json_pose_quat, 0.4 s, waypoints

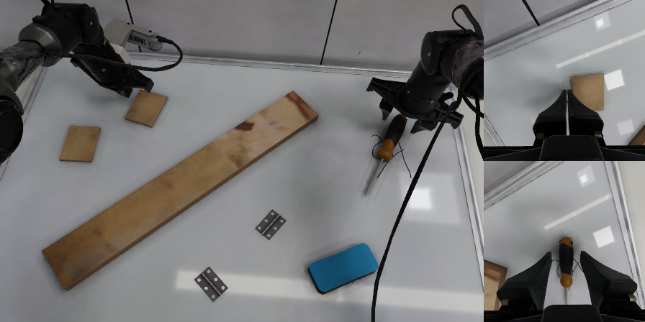R 486 -297 52, 17 -4 -98, -43 -90 -3, 50. L 532 244 44, 22 -8 -97, -34 -94 1, 0. Camera 10 -23 704, 49 3 -87, 6 -100 0
{"right": {"position": [0.486, -0.297, 0.052], "rotation": [0.002, 0.971, -0.224, 0.087], "gripper": 0.050}, "left": {"position": [0.532, 0.244, 0.044], "rotation": [0.023, 0.978, -0.170, 0.114], "gripper": 0.000}}

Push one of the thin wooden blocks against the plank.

{"right": {"position": [0.488, -0.219, 0.065], "rotation": [-0.034, 0.965, -0.241, 0.101]}}
